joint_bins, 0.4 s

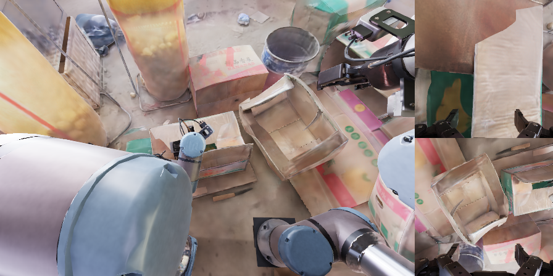R joints -72 -54 -111 -78 83 18, 374 -305 616, 48 2 -88, 0 100 2, 88. L joints -101 -104 -147 6 101 70, 401 86 202, 43 10 -90, 88 18 44, 88. Camera 75 0 941, 43 2 -90, 2 -100 -2

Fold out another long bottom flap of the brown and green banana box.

128 128 128 128 128 128 255 133 144 140 100 126 133 255
